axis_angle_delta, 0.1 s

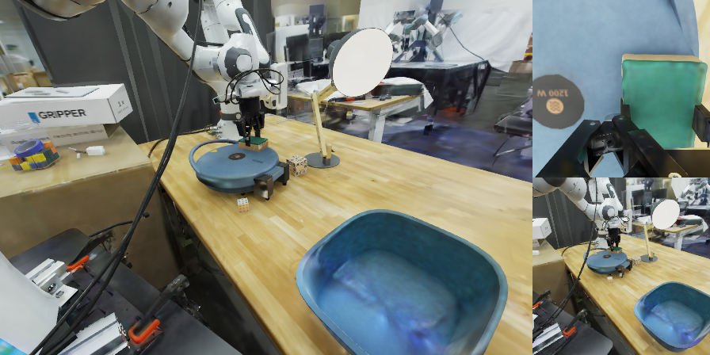R 734 103 118, -1 -1 -100, 100 -1 -1, 56. Camera 65 -417 423, 72 51 -48, 55 -84 -6

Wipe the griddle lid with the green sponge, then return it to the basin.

position: -2.9 4.0 -0.7; rotation: 0.71 -0.22 -0.67 1.1; gripper: 4.0
